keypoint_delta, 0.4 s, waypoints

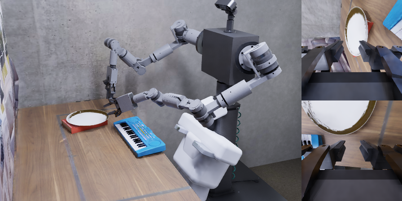R -265 743 2081, -13 99 -5, -42 -1 91, 36. L -253 742 1881, -76 45 47, 39 89 -23, 38. Camera 878, 0 34 94, 100 0 0

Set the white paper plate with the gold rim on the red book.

R500500500502500496498500504 L510464494499501499499501499
